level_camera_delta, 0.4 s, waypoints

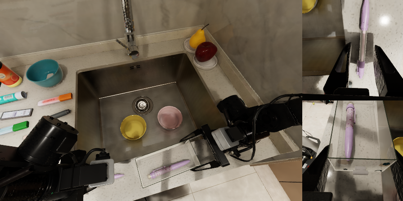R 106 401 58, -89 34 -29, -31 0 95, 70. L -142 384 1, 28 96 6, 16 1 -99, 27. Camera 429, 0 87 50, 100 0 0

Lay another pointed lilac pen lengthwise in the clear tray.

R500500500500500500493 L494532497497500502501
